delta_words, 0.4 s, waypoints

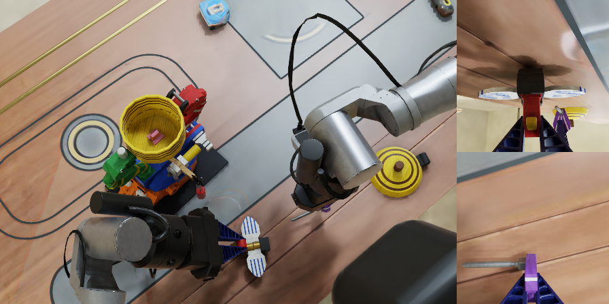R 180 1150 313, 1 100 0, 91 -1 42, 9. L 22 1144 234, 69 72 10, -15 0 99, 15. Camera 1201, 0 94 34, 100 0 0

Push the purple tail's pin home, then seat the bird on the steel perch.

R left 14 down 3 near 43 cw 11 close 9 L right 0 tipaway 0 close 15
